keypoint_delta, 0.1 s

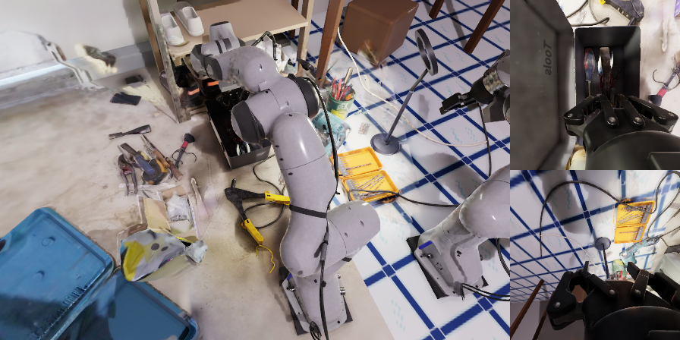R 619 697 725, -6 93 36, -99 0 -17, 88. L -74 922 940, 13 96 -26, -94 3 -35, 19. Camera 1056, 0 81 58, 100 0 0

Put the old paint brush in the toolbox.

R500500500504500501495499499 L497534506511500511475502498
